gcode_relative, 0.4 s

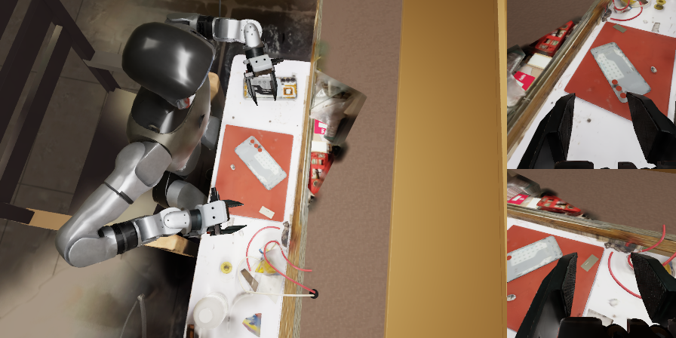R 197 -143 144, 79 44 -44, 48 -88 -1, 46. L 153 170 133, 49 -69 -53, -82 -57 -2, 45. Camera 268 -267 1024, -9 26 -96, 94 33 0

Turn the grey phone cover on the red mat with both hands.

T1 G91 G1 X5.8 Y13.9 Z-10.0 A-0.6 B1.9 C2.9 S45.4
T2 G91 G1 X-1.0 Y-14.3 Z-8.8 A2.4 B1.2 C-6.1 S44.7
